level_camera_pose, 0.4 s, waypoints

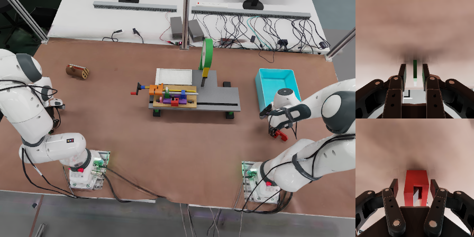R 636 1077 384, 27 92 -30, 74 0 67, 58. L -828 1094 397, -12 71 -70, 98 -1 -18, 26. Camera 1113, 1 91 41, 100 -1 0
R659769346527592470574500567058 L293774349488571430598499482026

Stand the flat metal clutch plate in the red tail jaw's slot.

R659769346527591470574500567058 L293773350488571430598499482026
